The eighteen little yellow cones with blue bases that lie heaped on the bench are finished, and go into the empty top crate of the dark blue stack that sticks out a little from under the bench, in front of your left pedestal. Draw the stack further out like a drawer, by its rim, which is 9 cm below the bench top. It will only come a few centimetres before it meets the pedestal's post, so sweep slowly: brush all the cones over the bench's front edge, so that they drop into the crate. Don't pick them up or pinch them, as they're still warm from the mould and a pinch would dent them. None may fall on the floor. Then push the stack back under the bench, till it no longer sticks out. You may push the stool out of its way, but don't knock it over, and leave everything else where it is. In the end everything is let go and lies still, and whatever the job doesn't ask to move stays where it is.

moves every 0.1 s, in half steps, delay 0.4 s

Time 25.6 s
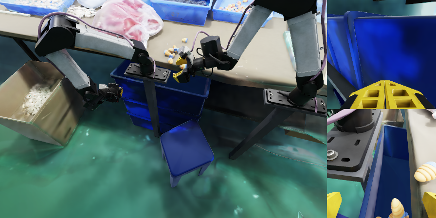C555 R509624391411541519519498598094 L433665398524567571522425563000

R517394539502490516500
R525408559502488516500
R524424564504484515500
R513430553507480517500
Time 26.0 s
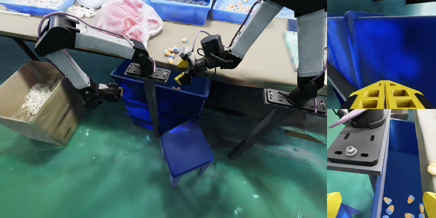C555 R512621388413547517519501598094 L433665398524567571522425563000

R508432550509476518500
R506436552511476518500
R508440558511476518500
R501450539511478516500
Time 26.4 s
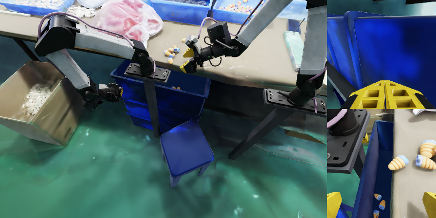C555 R520617402414548519524505597094 L433665398524567571522425563000

R502462537510478514500
R507468540508476512500
R511466553508476514500
R507462546510480514500
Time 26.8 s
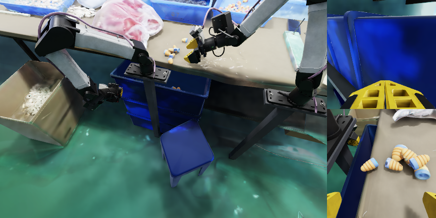C555 R525613415413546519523504597094 L433665398524567571522425563000

R509462545510480514500
R508464543510478514500
R509464556510478514500
R508464543510480514500
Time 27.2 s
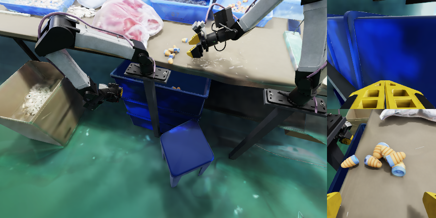C555 R530614425413546518522505597094 L433665398524567571522425563000

R511464545510480514500
R509466545508478512500
R509466554510478514500
R508464543510480514500
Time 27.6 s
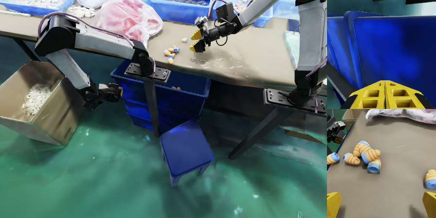C555 R535614436413546517521504598094 L433665398524567571522425563000

R509466533508480512500
R503466524508480512500
R498466523508480512500
R497466518508482514500
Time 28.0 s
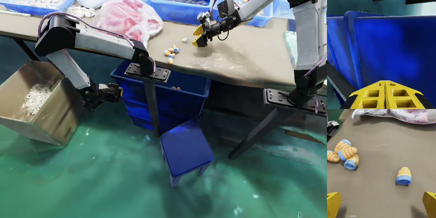C555 R539615447412545516519504598094 L433665398524567571522425563000

R497466513508482514500
R494466508508484514500
R491462507510484514500
R490460507510484514500
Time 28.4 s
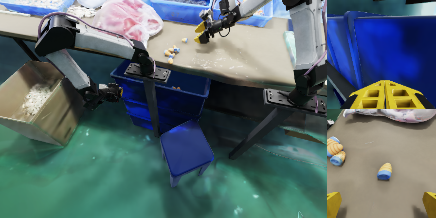C555 R542615453412546514518505598094 L433665398524567571522425563000

R490460509510484514500
R491460511510484514500
R491462505510486514500
R487464499510486514500
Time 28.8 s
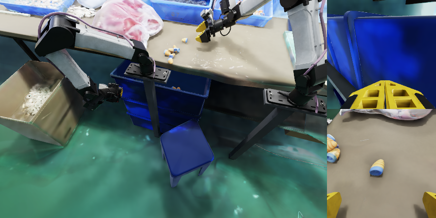C555 R543616455412546513517506598094 L433665398524567571522425563000

R486464494511486516500
R484462494511484516500
R484462494511486516500
R484462496511486516500
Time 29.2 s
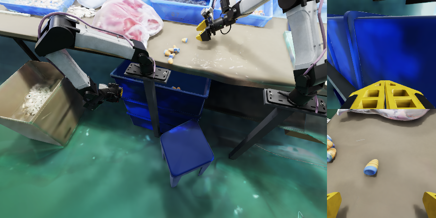C555 R544616457412546512517506598094 L433665398524567571522425563000

R485464498510488514500
R487468499510490512500
R492476500508494508500
R496488499503496503500
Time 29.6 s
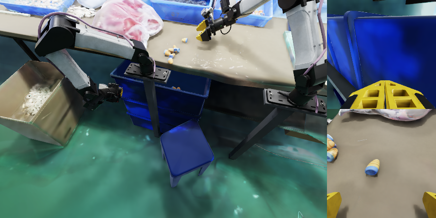C555 R544615457411545511515506599094 L433665398524567571522425563000

R498494499
hold
hold
hold
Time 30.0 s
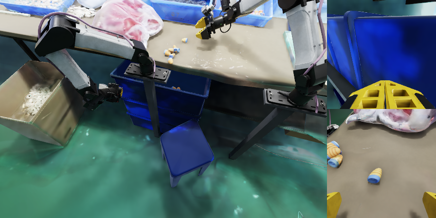C555 R542611457409540509510502599094 L433665398524567571522425563000

hold
R495510497499496498500
R489518497499490498500
R480538495500482500500
R474562491498476499500
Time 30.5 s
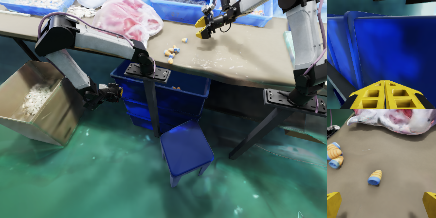C555 R542611457408539508510502600094 L433665398524567571522425563000

R470580482493470498500
R466582474493468496500
R468568467493470498500
R474554466493474498500
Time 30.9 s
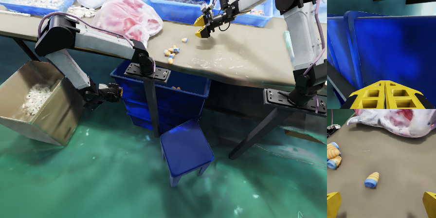C555 R540612459408539504504498600094 L433665398524567571522425563000

R478538467492478500500
R477530471492482500500
R470524469491482498500
R463524465491482496500
